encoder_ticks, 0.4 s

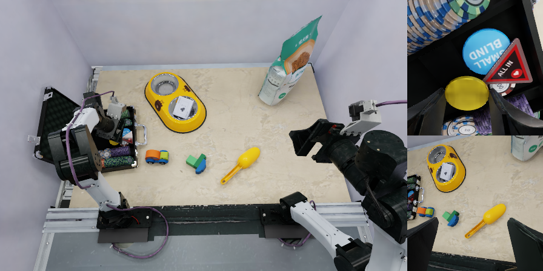R joints 22 43 98 -76 7 25, 126 -259 428, 91 22 -35, 9 -93 -35, 85. L joints 15 103 66 -39 10 34, 328 385 38, 26 -11 -96, -34 -94 1, 49. Camera -158 4 979, 46 0 -89, -2 -100 -1
2294,2532,3167,1184,2125,2333,85,2220,3215,2794,1600,2165,2435,49

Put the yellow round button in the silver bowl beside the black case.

2294,2532,3167,1184,2125,2333,85,2197,3189,2923,1462,2164,2411,5
